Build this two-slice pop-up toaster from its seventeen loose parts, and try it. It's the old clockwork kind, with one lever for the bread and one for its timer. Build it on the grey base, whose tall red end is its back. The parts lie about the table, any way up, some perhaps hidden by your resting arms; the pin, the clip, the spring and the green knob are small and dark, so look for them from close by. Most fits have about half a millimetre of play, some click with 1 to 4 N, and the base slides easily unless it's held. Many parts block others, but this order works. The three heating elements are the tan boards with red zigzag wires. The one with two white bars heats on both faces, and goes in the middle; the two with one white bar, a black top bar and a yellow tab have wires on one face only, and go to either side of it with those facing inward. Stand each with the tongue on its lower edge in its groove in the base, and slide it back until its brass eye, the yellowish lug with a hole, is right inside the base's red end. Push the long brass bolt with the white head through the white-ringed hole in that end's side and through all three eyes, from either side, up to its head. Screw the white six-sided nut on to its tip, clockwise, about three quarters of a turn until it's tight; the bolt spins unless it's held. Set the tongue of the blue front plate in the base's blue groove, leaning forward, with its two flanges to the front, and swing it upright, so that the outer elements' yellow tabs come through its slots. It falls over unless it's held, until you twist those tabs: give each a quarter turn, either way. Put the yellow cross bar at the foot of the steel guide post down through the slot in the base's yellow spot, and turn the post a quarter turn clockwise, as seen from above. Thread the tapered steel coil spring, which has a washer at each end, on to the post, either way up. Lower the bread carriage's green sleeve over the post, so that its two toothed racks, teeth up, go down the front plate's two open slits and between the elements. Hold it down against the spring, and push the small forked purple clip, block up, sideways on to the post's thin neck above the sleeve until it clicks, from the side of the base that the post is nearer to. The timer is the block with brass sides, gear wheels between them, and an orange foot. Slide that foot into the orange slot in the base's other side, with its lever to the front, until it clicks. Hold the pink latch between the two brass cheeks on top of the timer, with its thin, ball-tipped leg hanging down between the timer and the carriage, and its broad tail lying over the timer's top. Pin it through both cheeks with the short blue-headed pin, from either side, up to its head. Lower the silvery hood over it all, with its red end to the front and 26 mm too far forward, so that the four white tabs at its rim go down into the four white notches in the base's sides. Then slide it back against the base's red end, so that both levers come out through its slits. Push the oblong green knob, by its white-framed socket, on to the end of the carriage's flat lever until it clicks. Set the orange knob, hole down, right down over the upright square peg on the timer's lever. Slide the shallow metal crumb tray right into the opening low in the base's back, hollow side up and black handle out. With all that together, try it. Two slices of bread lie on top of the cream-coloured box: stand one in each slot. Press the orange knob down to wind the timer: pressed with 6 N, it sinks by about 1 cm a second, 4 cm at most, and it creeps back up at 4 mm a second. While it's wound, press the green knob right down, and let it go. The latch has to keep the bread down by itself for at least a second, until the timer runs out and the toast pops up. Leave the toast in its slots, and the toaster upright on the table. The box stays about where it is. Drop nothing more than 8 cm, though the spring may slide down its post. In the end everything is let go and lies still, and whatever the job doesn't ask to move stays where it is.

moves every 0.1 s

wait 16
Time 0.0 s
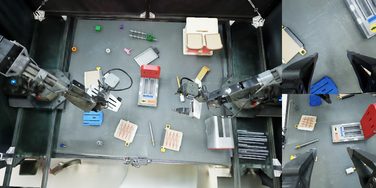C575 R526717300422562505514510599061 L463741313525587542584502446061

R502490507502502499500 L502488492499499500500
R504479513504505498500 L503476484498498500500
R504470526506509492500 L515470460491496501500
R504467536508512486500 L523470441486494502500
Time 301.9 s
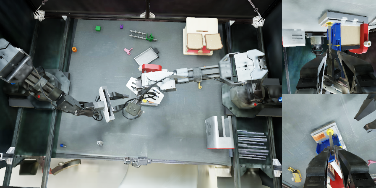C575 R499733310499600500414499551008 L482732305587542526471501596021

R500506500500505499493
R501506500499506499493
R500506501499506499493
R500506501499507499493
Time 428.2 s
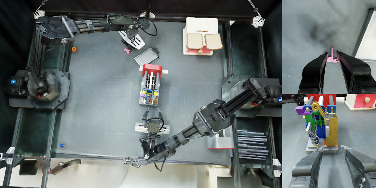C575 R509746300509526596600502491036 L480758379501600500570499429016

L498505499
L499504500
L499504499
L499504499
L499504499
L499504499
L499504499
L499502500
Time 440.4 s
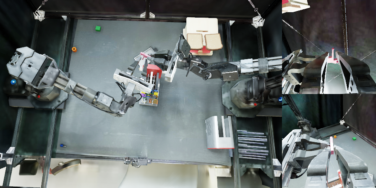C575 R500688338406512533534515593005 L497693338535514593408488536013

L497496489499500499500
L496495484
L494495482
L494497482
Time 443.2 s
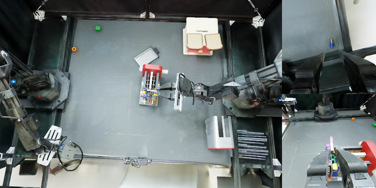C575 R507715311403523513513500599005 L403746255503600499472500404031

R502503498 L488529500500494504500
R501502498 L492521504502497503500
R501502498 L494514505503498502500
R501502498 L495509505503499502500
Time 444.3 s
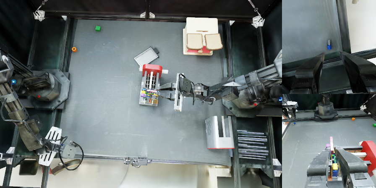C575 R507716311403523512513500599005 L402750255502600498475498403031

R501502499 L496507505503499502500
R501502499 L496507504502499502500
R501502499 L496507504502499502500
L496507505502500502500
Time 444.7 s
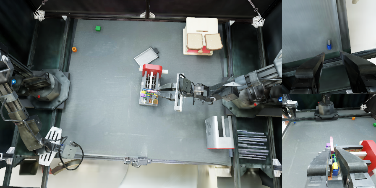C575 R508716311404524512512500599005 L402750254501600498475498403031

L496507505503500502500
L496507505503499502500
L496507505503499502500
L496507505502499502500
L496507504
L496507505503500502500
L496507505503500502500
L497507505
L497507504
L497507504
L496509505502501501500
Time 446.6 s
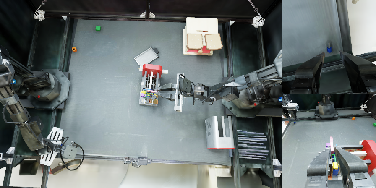C575 R508716310404523512512500599005 L402754254502600497474498403031

L495510506503500502500
L495508506503500502500
L495508507503500502500
L495508506503500502500
L495508506503500502500
L495508506503500502500
L495508506503500502500
L495508506503500502500
L496508506503500502500
L496507506502500502500
L495507506502500502500
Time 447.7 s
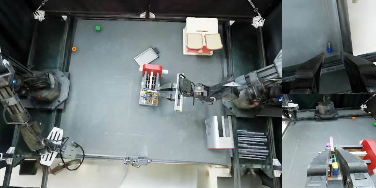C575 R508716310404523512512500599005 L402754254501600498474498404031

L495507506503500502500
L496507505503500502500
L496506505
L496507505
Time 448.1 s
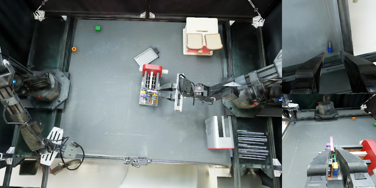C575 R508716310404523512512500599005 L402754255501600498474498404031

L496506504
L496506504
L496507505
L496507504
L496506504
L496507505
L496507504
L496506504
L496507505
L495508505
L495509506
L494510507
L494511508
L493511508
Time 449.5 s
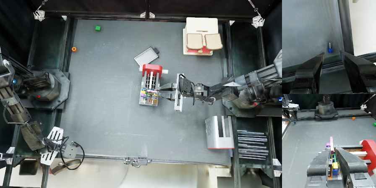C575 R508716310404523512512500599005 L402755255501600498474498404031

L494510508503500501500
L494509507
L495508507503500502500
L495508506503499502500
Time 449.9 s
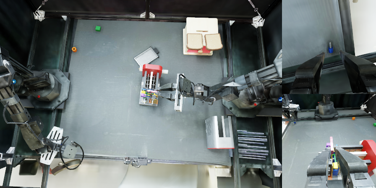C575 R508716310404523512512500599005 L401756255502600498473498404031

L496508506503499502500
L496508506503499502500
L496507506502499502500
L496507506
L496507506503499502500
L496507506503499502500
L496507506503499502500
L496507506503499502500
L496507506503499502500
L496507505
L496507505
L496506505
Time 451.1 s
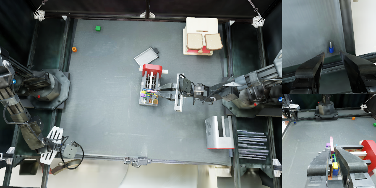C575 R508716310404523512512500599005 L401756256501600498473499404031

L497506505
L497509505
L496510504502500501500
L496512504
L496513506
L496513506503500502500
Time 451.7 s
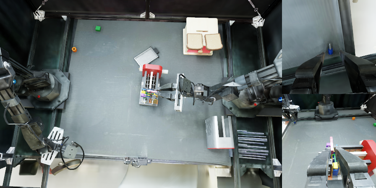C575 R508716310404523512512500599005 L401757255502600497473498404031

L495513507503500502500
L496513507503500502500
L496512507503500502500
L495511507503499502500
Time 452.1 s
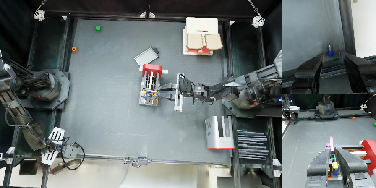C575 R508716310404523512512500599005 L401759255502600497472498404031

L495510508503499502500
L496508507503499502500
L496508507503499502500
L496508507503499502500
L495508507503499502500
L495507507502499502500
L496507507502499502500
L496507507503499502500
L496507506
L496507506
L496507507503500501500
L496507507503499501500
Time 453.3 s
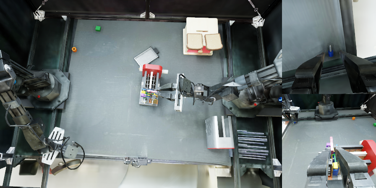C575 R508716310404523512512500599005 L401759255501600498473498404031

L496507508503500502500
L496507509502499502500
L496507509502499502500
L496507509503499502500
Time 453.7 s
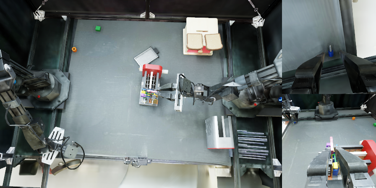C575 R508716310404523512512500599005 L401759255502600497472498404031

L496508509503499502500
L496508509503499502500
L496508509503499502500
L496507508503499502500
L496507508503499502500
L496508509503499502500
L496508509503499502500
L496507508503499502500
L496507508503499502500
L496508509503499502500
L496508509503499502500
L496507508503499502500
L496507508503499502469
L496508509503499502469
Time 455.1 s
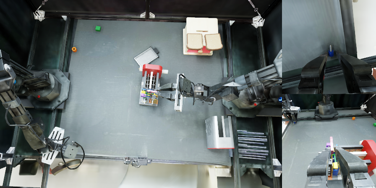C575 R508716310404523512512500599005 L401759255502600497472498404014

L496507508503499502482
L496507508503499502491
L496507508503499502491
L496507508503499502491
L496507508503499502491
L497507507503499502491
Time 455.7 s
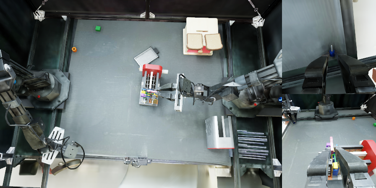C575 R508716310404523512512500599005 L401759255502600497472498404010

L497506507
L497506507
L497506506
L497506506
L497506506
L497506506
L497506506
L497506506
L497506506
L497506506
L497506506
L497506506
L500489502502499501491
L504472498502498500491
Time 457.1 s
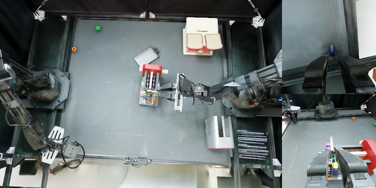C575 R508716310404523512512500599005 L400758257500600500473500404010

L520456499499488497491
L535447499494479493491
L553456508491467489491
L564466514490461487491
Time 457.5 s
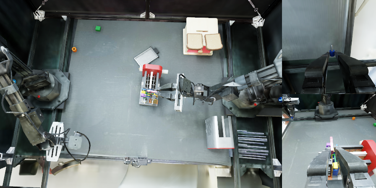C575 R508716310404523512512500599005 L413743259509599496502495400010

L572475517489458486491
L575480517488458486491
L576481515487461486491
L578479514487463486491
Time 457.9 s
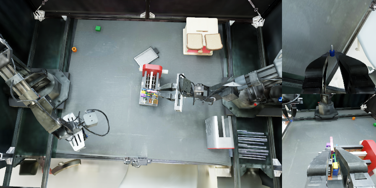C575 R508716310404523512512500599005 L438737265528596491549478416010

L578478515488466486491
L578479516489468487491
L577479520489470488491
L576479523489471488491
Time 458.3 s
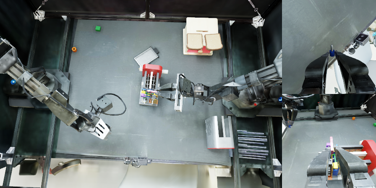C575 R508716310404523512512500599005 L464730271544589493573459446010

L573479527489473488491
L570479529490475488491
L561482529492479489491
L554487529493481491491
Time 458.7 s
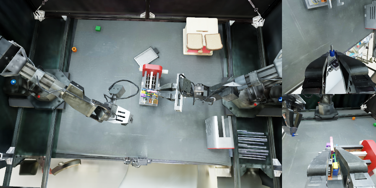C575 R508716310404523512512500599005 L486725282556583498580445475010

L543491525495485493491
L537493523496488494491
L528496517497491495491
L522498514498493496491
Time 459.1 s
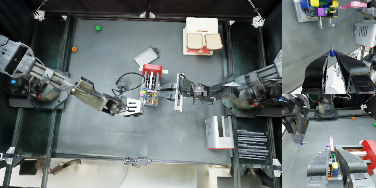C575 R508716310404523512512500599005 L497724289560580503580440490010

L514498507499496498491
L510496502
L507495500
L505495500
